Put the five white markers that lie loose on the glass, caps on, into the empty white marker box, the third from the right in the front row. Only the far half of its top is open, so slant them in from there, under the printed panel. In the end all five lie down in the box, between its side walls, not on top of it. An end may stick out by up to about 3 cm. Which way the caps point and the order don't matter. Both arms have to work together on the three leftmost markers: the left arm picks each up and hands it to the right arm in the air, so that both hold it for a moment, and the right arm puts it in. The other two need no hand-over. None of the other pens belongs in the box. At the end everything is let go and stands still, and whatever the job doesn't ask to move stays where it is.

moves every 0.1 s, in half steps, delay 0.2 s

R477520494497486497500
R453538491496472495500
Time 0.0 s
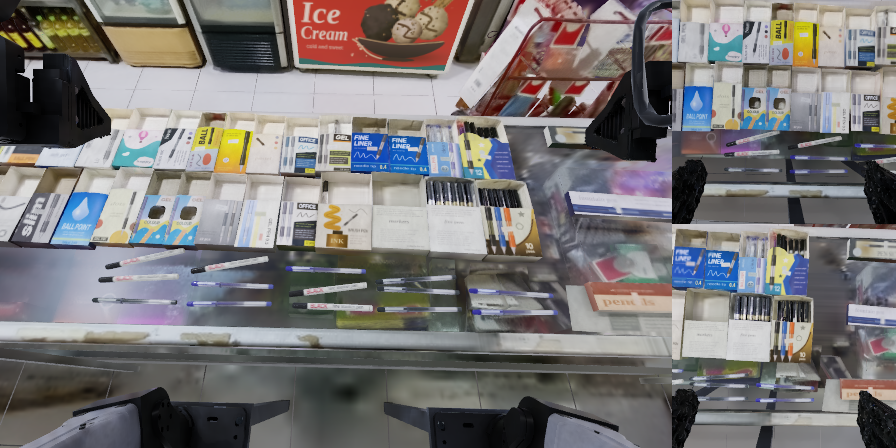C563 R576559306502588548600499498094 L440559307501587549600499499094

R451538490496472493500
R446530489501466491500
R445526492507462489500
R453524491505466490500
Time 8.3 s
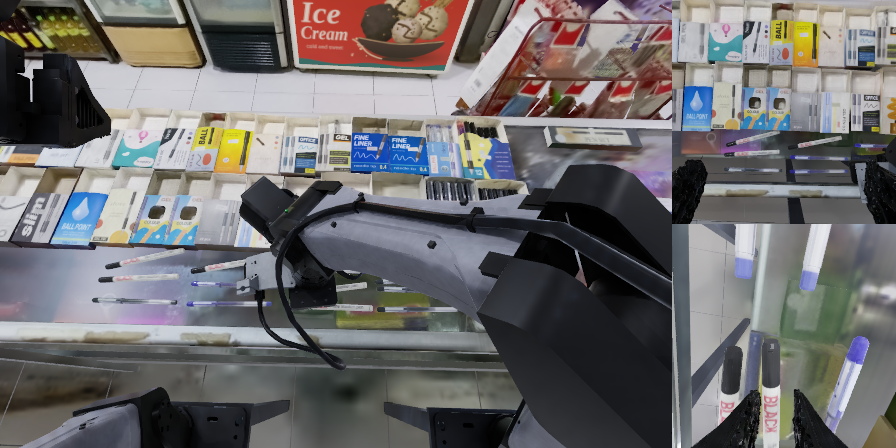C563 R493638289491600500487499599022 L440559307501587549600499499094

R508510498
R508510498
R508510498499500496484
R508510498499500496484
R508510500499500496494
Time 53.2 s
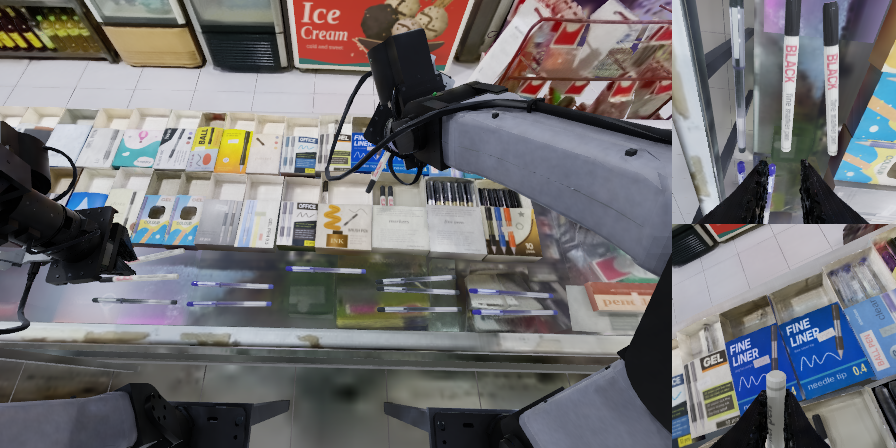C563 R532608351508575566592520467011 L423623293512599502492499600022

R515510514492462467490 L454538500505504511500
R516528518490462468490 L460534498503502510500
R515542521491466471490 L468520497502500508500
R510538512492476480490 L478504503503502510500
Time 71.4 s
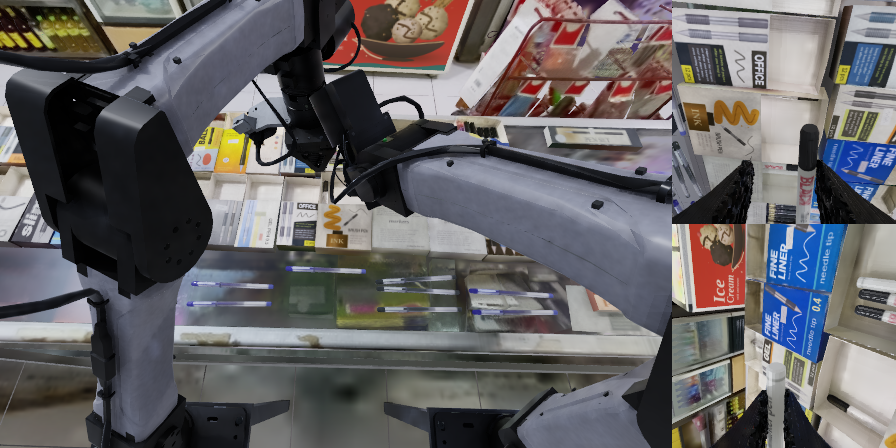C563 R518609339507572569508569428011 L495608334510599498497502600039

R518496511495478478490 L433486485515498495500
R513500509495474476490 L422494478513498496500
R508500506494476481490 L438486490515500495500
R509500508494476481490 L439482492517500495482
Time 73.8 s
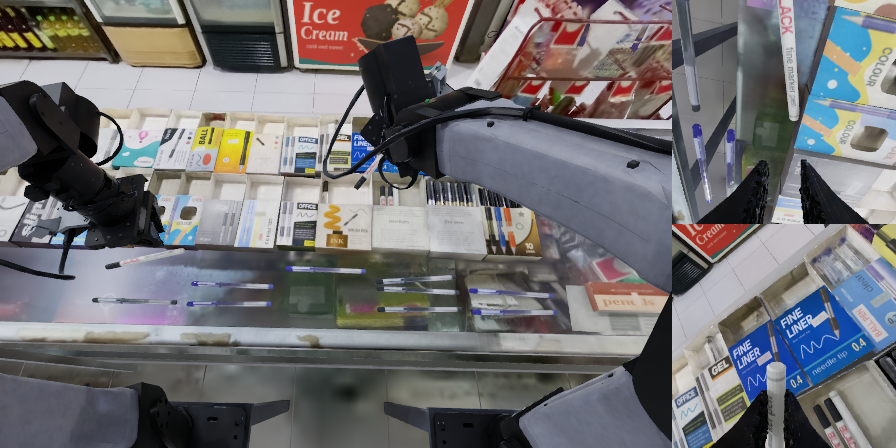C563 R531608347512575565581531450011 L431621303512599500484502599021

R510502514492468475490 L437514486513498509500
R510502512494472479490 L441516487512496507500
R512500513492468475490 L444526494511490509500
R515500514491462469490 L451540503511486509500
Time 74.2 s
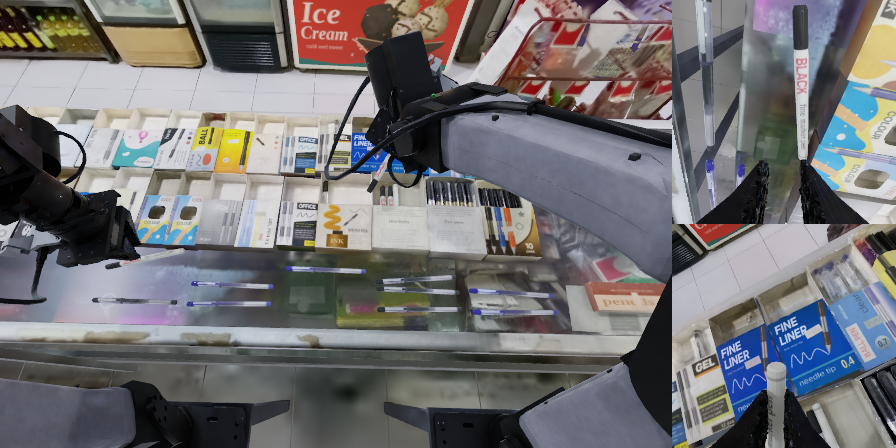C563 R533608349513575565589520459011 L422624300511599502481500598021

R516502518489458466490 L461534504509488508500
R518506518489456464490 L471524502506492506500
R514524517488460468490 L481508506507496508500
R509540516488464474490 L485504505506498506500
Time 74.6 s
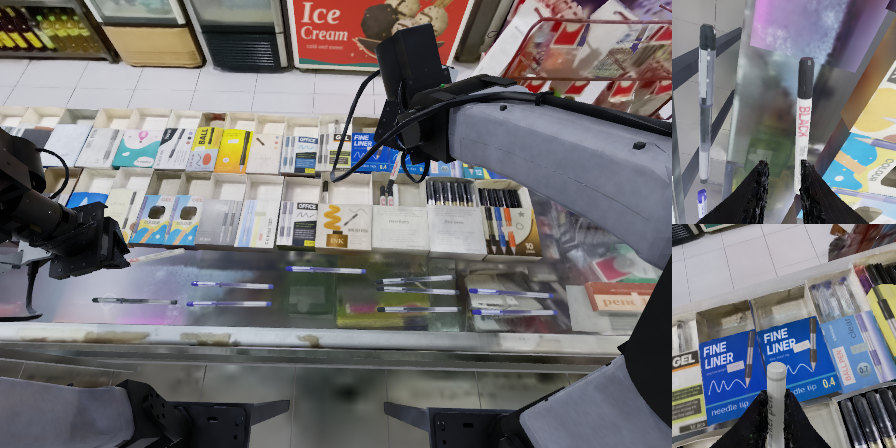C563 R537608351515576564596504473011 L418629299510599505476498597021

R502534514491474484490 L487504500504498505500
R496532516496482493490 L489504497504498505500
R493524517500488500490 L491502497502498506500
R493524519501492504490 L491498499
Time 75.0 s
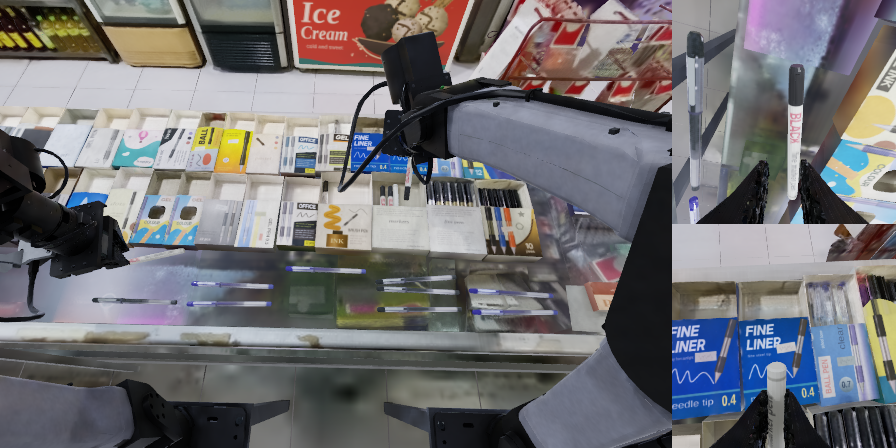C563 R539614352516579559599490486011 L417629300509599506476496597021

R493526519504494505490 L492494502
R493522519504496505490 L494494502
R493520517504496507490 L496494501
R494522514502496506490 L498494501
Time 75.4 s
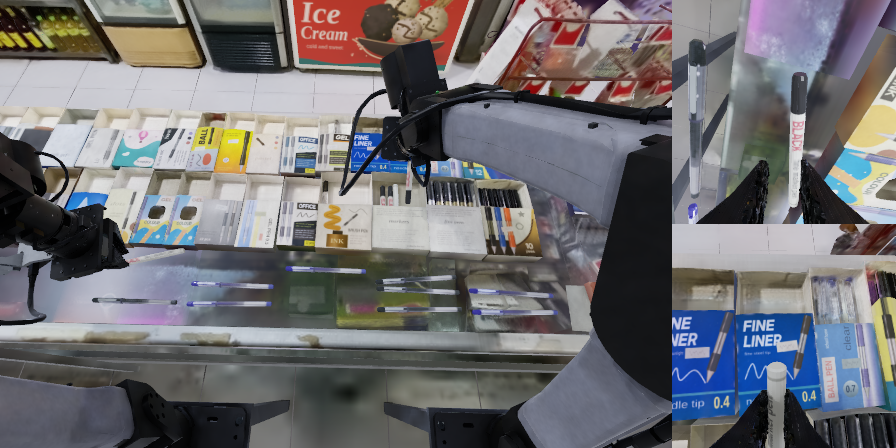C563 R539617352516580558599489488011 L416630300508600506476496597021

R494522514502496506490 L498494501
R493522512502496506490 L498494501
R493514512504496507490 L500496500
R493508512506496506490
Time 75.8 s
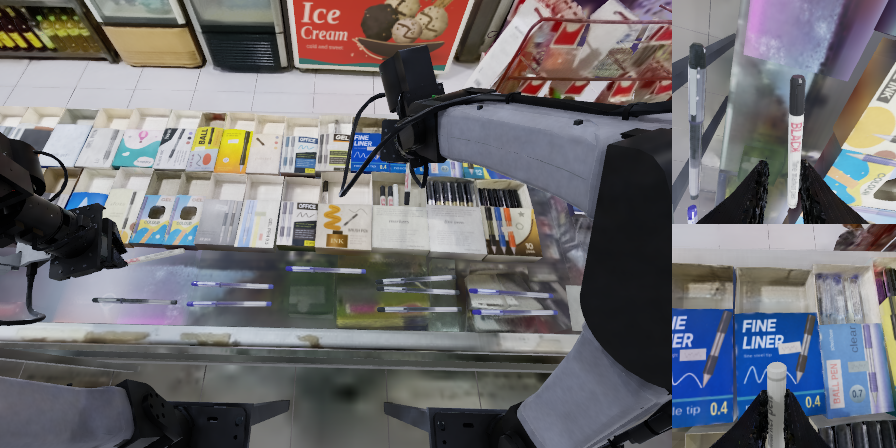C563 R539620353516580557599488489011 L416630300507600507475495597021

R495506510506496506490
R494506508504498505490
R495508506502498506490
R495510506502498506490
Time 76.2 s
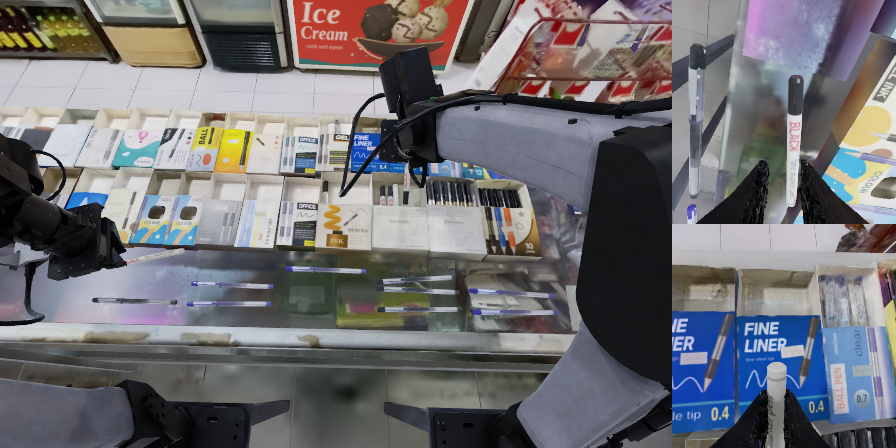C563 R538620354515580558599489489011 L416629300506600507475495597021

R497508505
R498510501
R499508498
R499506498
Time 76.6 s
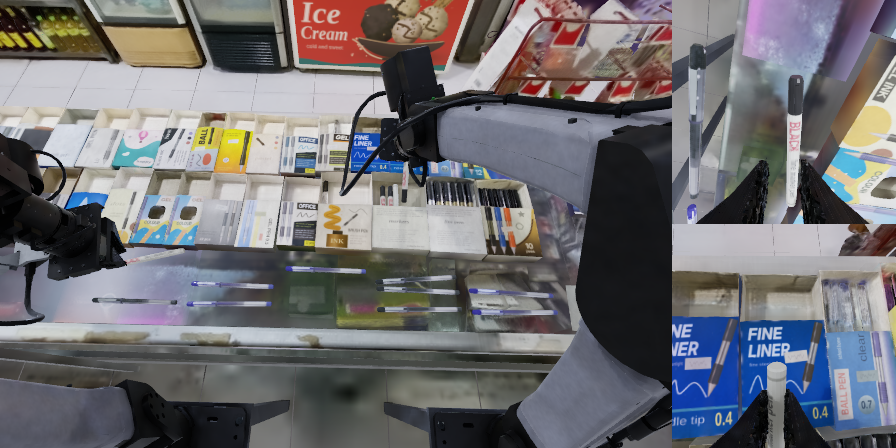C563 R538620355513579560599492489011 L416629300506600507475495597021

hold
hold
hold
hold
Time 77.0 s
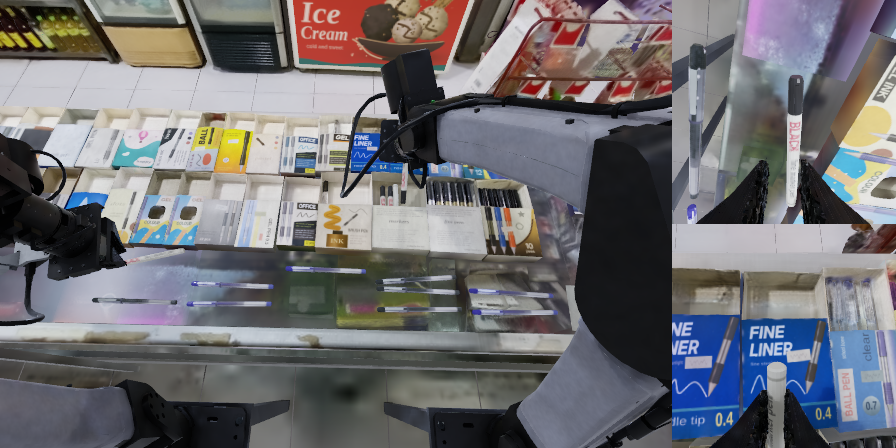C563 R538621355512580559599492490011 L416629300506600507475495597021

R502520472485500500490 L497510503
R504536451473500500490 L492518509499498498500
R504538444471500501490 L490522509
R505542434465500500490 L487530512
R504542430465500502490 L488536514
R504538432465502502490 L488536514
R505530442471504502490 L490528514
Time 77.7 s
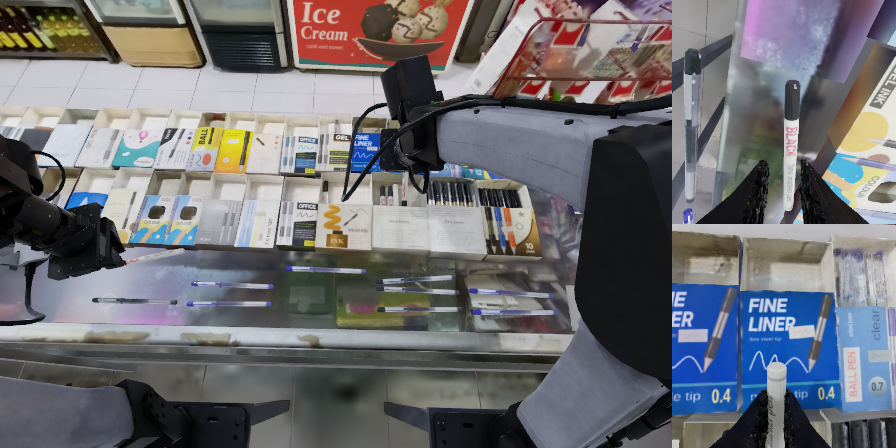C563 R537625349511585551599492493011 L415631301506600507475495597021

R505522448473504502490 L491522511
R506520450475506501490 L492518509
R506518452475506501490 L494516508
R505516455477506501490 L495516506
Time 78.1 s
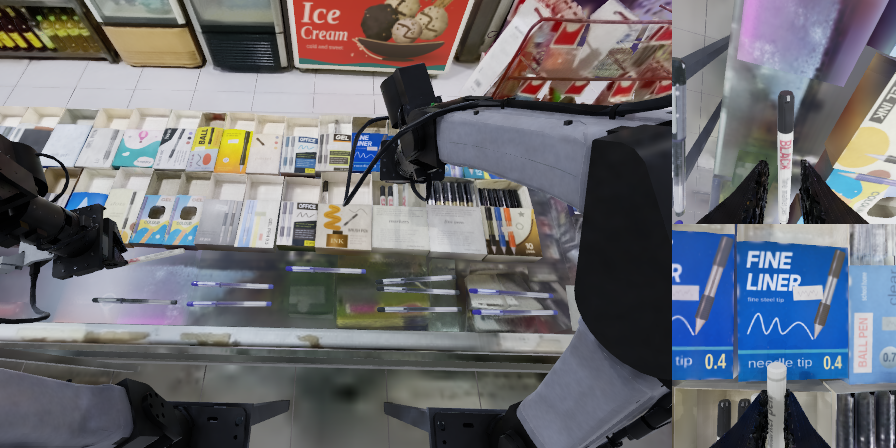C563 R537628345509589544600492495011 L414632302506600508474494597021

R505514456479506500490 L495516506
R506514458479506500490 L495512506
R505512461482504501490 L496504507
R503512461482504501490 L496498507
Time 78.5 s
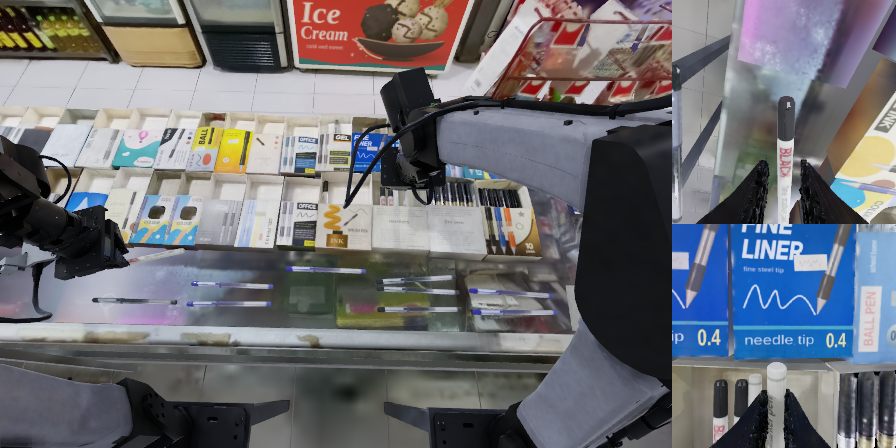C563 R537630341509592538600492495011 L414634301507600506474496596021

R503510468484504501490 L498496507
R505508469485504500490 L498496507
R504506474487506500490 L498496507
R505506475489506499490 L499498504
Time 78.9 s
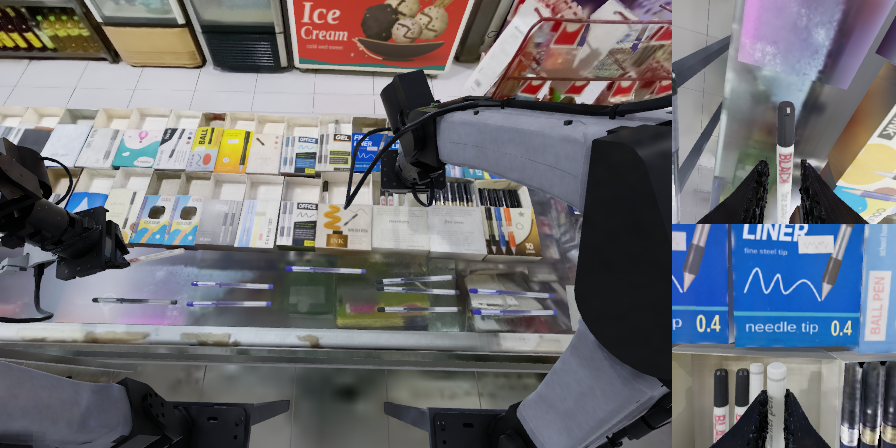C563 R537630340508593535600493496011 L414635302507600506474496597021

R507506475489506499490
R505506475489506499490
R506504477489504499490
R504502484491504499490
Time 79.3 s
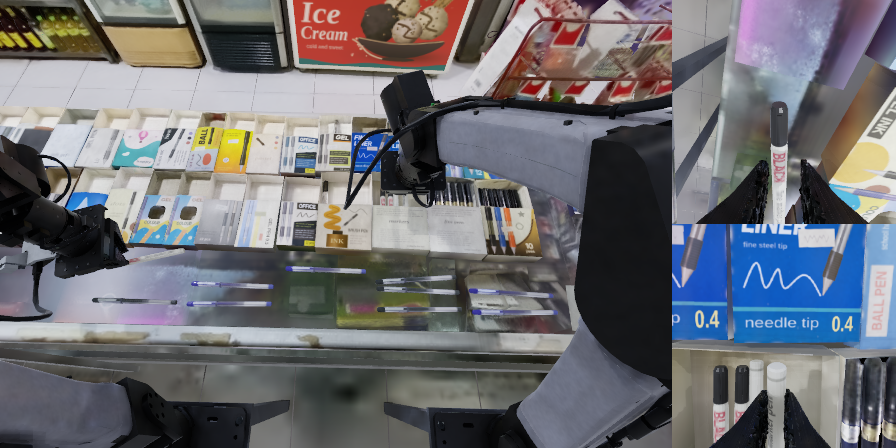C563 R537631338508594533600493495011 L413635302507600507474495597021

R501500491
hold
R497496503
R498496507
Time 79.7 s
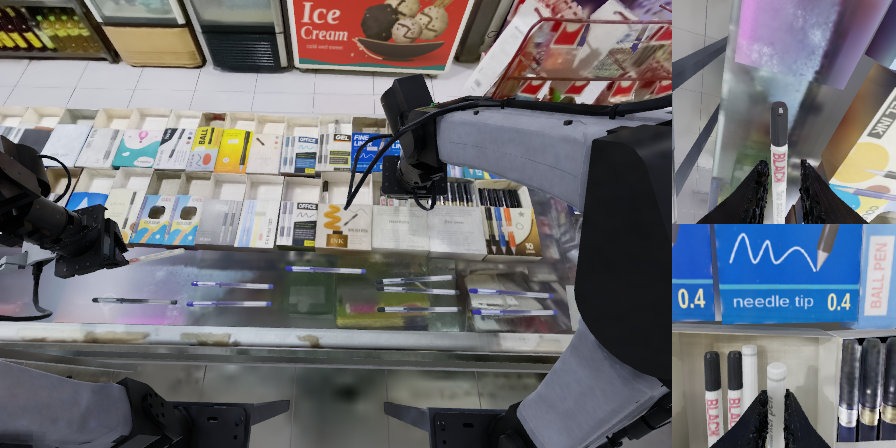C563 R538632336509595530599492494011 L413635302507600507474495597021

R496494507
R496494507
R496494507
R496494507
R498496507
